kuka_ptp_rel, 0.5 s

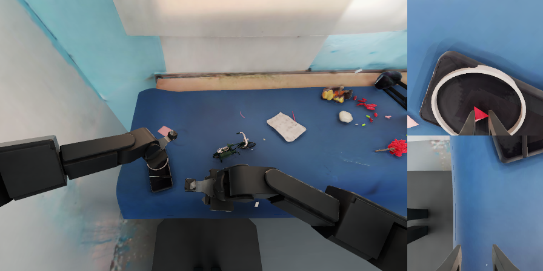R joints -13 25 60 -111 -26 27 67, 310 16 108, 1 47 -88, 100 0 1, 26. L joints 38 -40 -83 92 49 12 -65, 452 202 29, 5 4 -100, -73 -68 -7, 11. Torso joints 11. Base. Camera 217 23 624, 50 0 -87, 0 -100 0

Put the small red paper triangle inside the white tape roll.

R: GRIP(25.8)
L: PTP_REL {A1 0.00, A2 0.00, A3 0.00, A4 -0.17, A5 0.15, A6 -0.33, A7 0.15}
L: GRIP(25.9)
